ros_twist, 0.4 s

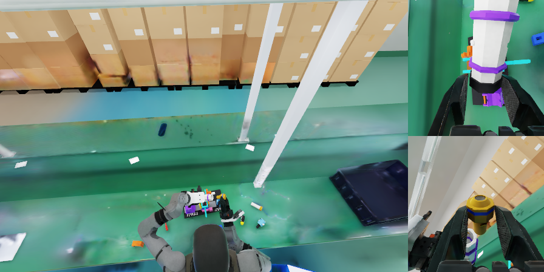R 275 -88 274, 90 11 42, 41 -56 -73, 29. L 300 36 234, 31 -53 -79, -94 -2 -35, 36. Camera -47 25 1129, 66 -4 -75, -7 -100 -1

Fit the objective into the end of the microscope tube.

right_twist: {linear: {x: 0.002, y: 0.023, z: -0.001}, angular: {x: 0.08, y: -0.16, z: 0.07}}
right_gripper: {position: 0.000}
left_twist: {linear: {x: 0.000, y: 0.000, z: 0.000}, angular: {x: 0.00, y: 0.00, z: 0.00}}
left_gripper: {position: 0.000}
